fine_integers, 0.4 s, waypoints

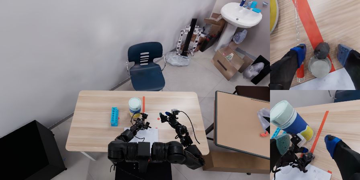R 330 -150 240, 78 52 -34, 35 -82 -46, 56. L 336 -2 14, 42 -19 -89, -41 -91 1, 48. Camera -186 32 1369, 54 3 -84, 3 -100 -2
33035,-14990,23973,-21739,-856,-13017,5619,33604,-212,1388,28876,-6119,7086,4766

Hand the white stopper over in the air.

33040,-15006,23977,-21725,-842,-13018,5586,30856,1101,1347,29849,-3754,6656,4758
